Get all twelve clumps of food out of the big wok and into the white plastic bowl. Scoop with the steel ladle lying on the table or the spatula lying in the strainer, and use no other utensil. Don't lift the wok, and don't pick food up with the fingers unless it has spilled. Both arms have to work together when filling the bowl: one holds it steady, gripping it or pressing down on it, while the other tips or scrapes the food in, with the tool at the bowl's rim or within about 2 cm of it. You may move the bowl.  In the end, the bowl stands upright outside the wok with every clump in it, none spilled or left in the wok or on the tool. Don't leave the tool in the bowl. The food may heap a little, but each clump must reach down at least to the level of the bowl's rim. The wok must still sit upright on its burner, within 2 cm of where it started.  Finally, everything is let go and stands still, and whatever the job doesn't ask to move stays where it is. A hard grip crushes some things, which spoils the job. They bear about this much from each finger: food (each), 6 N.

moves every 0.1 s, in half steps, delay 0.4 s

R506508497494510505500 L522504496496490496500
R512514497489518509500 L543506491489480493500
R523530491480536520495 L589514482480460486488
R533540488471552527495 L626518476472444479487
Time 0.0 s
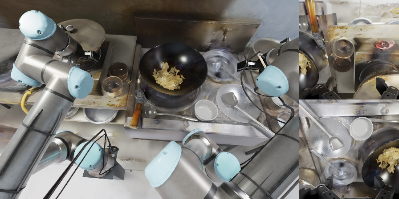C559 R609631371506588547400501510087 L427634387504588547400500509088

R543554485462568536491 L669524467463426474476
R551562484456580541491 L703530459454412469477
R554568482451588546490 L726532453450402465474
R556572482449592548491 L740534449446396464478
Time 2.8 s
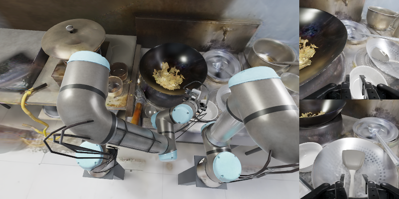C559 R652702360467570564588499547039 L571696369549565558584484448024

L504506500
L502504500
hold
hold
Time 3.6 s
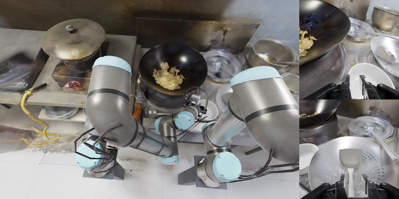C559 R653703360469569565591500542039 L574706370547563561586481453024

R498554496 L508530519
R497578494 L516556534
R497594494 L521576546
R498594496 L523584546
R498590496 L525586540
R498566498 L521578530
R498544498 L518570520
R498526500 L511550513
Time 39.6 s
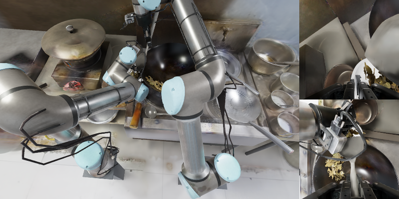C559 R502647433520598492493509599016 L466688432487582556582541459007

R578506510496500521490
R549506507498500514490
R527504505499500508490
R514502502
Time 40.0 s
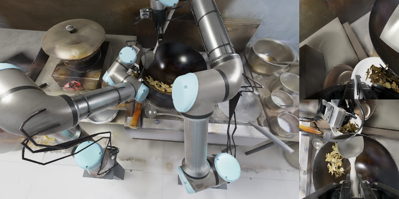C559 R517645435509599490492510599016 L466688432487582556582541459007

R508500503
R504500502
hold
hold
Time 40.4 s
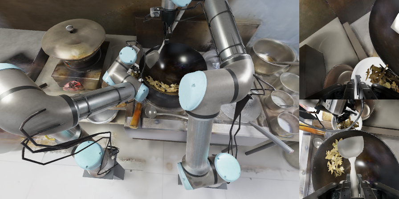C559 R524646435501599489492511599016 L466688432487582556582541459007

hold
hold
hold
R517518508498496504490 L500500486498494498494
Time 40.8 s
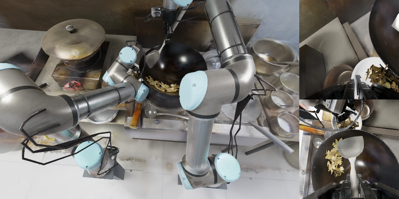C559 R525646436501599489492511599016 L465688432487582556582541459007

R534534514497490510490 L501502474496488498494
R568570529494482523490 L504502459494482497494
R595598540493474531490 L505502451494480497494
R619628553492466541490 L504502445494478497494
R634648562491460547490 L506502443496478496494
R640664567490456551490 L506500443498478498494
R641678571488454554490 L508500443498478500494
R630684566488456554490 L510500443500478500494
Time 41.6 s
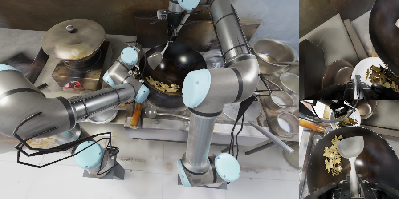C559 R532653439494599487484512598016 L466688428485583554585539464007

R617686561490458551490 L510502443500478500494
R579676542492468539490 L512502444500478500494
R545666523495478527490 L512502444500478500494
R511636505496488517490 L514502444500478500494
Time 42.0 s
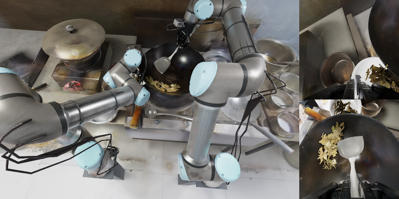C559 R548671447477595480465511593016 L467688421481584551588538471007

R487612489495492511490 L514502444500478500494
R464576470491496511490 L516502446500478500494
R447548456488496515490 L516502448500478500494
R439526438482504518490 L512500462500484500494
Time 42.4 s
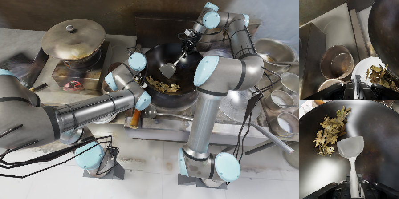C559 R559692452465589472450507586016 L468689414476584549590538480007

R437512424478510521490 L509498475500490500494
R445500420472518519490 L505498487
R451494421470524519490 L503498494
R467494441475520513490 L502498498
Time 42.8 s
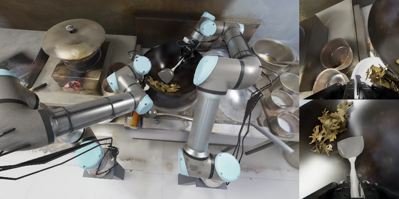C559 R556703450461587469448507585016 L470689408472584546592538488007

R479496460483514510490
R487498477489508505490
R493498489494504503490
R497498494
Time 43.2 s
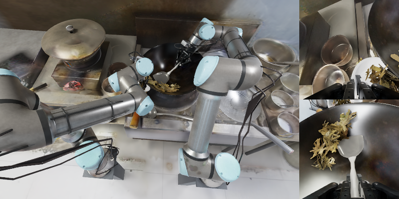C559 R549704441452580463452512587016 L471689405470584545592538491007

R498500496
hold
hold
hold
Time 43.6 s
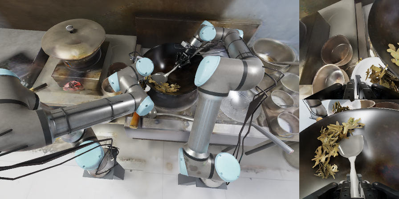C559 R547703437448576461456515588016 L471689405470584545592538491007

hold
hold
R489494493496500504490 L505500489500494500494
R478490484493500507490 L508502479500490500494
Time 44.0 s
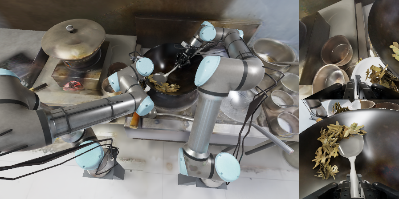C559 R547703437448576461456516589016 L471689405470584545592537491007

R469486475489500511490 L513502470500486500494
R462482470487500513490 L514500464500486500494
R469486477489498509490 L511500473500488500494
R478490484493500507490 L508500481500492500494
R487494491494498505490 L505500487
R492498497 L503500494
R496500498 L502500496
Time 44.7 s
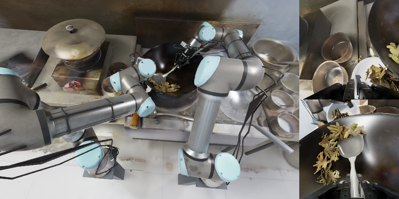C559 R544702434445572458456517588016 L472689402468584544593538495007

hold
hold
hold
hold
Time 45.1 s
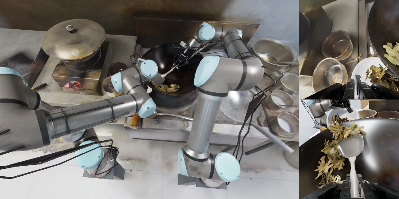C559 R542700432443569456455519587016 L473689401467584543593538498007

hold
hold
R485492490497500506490
R468482479493500513490
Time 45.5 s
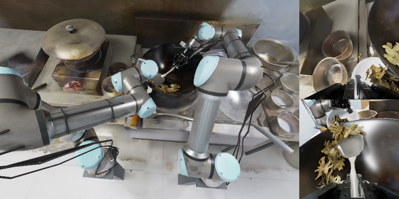C559 R542700432443569455454519587016 L473689400467584543593538498007

R459472472490500515490
R456464469488498515490
R456458467487498513490
R458452468489498513490
R454436469500498498490
R452422469510498483490
R442400466526498459490
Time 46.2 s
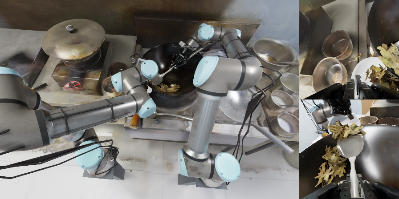C559 R537698430440564453453520586016 L473689400467584543593538498007

R436388463536498440490
R427378458546498426490
R422374454553498418490
R414368449557496415490
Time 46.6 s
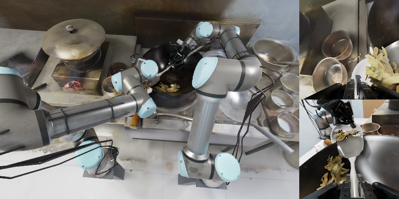C559 R532691426440563451452521585016 L473689400467584543593537498007

R407366444561496415490
R405370442561496417490
R407376440561498419490
R420396449553498430490
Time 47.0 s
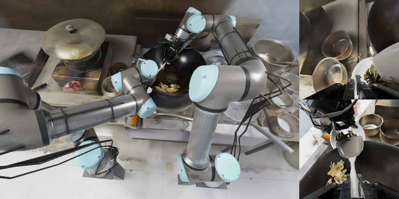C559 R523678421462585462456519588016 L473689400467584543593537498007

R431414457547500438490
R461430474534500458490
R485444492521500474490
R511448507513500487490
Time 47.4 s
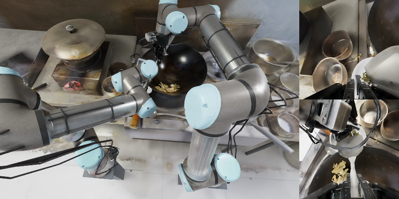C559 R512664414496599484459513590016 L473689400467584543593537498006

R528450517506500495490
R554450534500500502490
R576450550495500509490
R600462563490500517490
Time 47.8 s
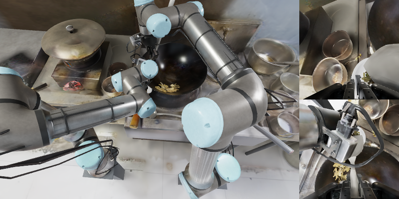C559 R506655410516599499461507592016 L473689400467584543593537498006

R615474574484500522490
R608486570484500522490
R598494564486502522490
R569498545490502515490
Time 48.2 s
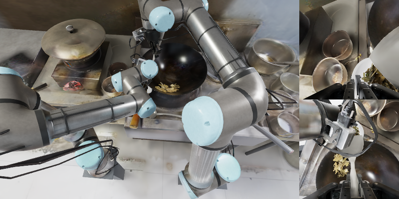C559 R511649414516599500461507592016 L473689400467584543593537498006

R545500529493502511490
R526500515497500506490
R515498508
R508498503
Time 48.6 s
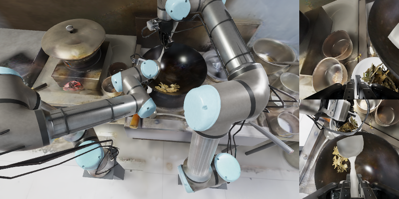C559 R523647422508600494460509591016 L473689400467584543593537498006

R504498502
hold
hold
hold
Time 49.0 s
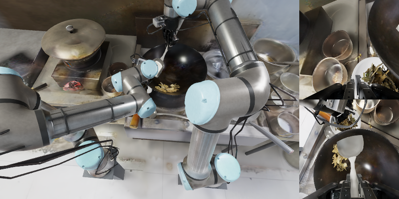C559 R527647425504600491460510591016 L473689400467584543593537498006

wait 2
R522506502498508496490 L495500511500504500494
R546514501495516494490 L490500521500508500494
R591530504489532489490 L486500534500514500494
R629546504482546486490 L481500542500516500494
R665558504478558482490 L481500544500518500494
R692570505474568479490 L481498546500518500494
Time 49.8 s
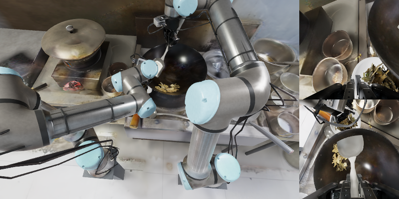C559 R528647425504600491461510591016 L473689401467584543593537497006

R708574505471574477490 L486498534500514500494
R716578504469578475490 L490500523500510500494
R703588502471574477490 L493500513
R687598501474568479490 L497500506
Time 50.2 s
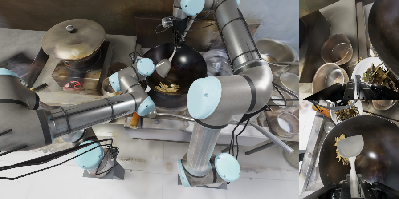C559 R542651426507599485477517596016 L471689405470584545592537492006

R638612495482550484490 L498500504
R595628489487532489490
R555622486491518493490
R528612483493508495490
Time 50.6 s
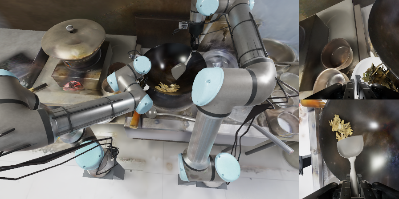C559 R567660426509595470510529595016 L470689408472584546592537487006

R506598477493514507490
R491590473494522519490
R480584468498528534490
R474582467501532544490
